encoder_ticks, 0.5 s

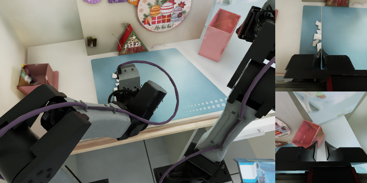R joints -47 103 69 1 -33 -6, 391 -462 138, 87 -15 -47, -27 -94 -20, 27. L joints -56 89 32 7 -45 -41, 262 -32 32, 84 2 -54, 3 -100 1, 1. Camera -120 28 706, 52 -13 -85, -21 -98 2
1509,3220,2832,2055,1676,1975,27,1409,3063,2417,2123,1536,1581,1

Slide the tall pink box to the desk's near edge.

1589,3111,2742,2133,1986,2200,26,1410,3067,2419,2116,1543,1586,0
